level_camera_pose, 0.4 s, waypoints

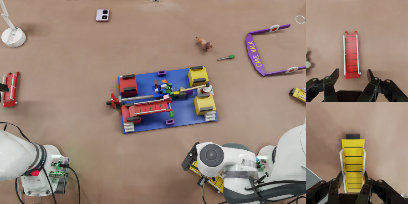R 237 984 31, 18 97 -13, 57 0 82, 53. L -741 920 408, 0 97 25, 100 -2 6, 72. Camera 1027, -1 94 35, 100 1 0
R559746258518597487557500582053 L315730352500597525600498506072

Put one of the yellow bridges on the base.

R559749257520597487557499582012 L312732352497596526599500512072
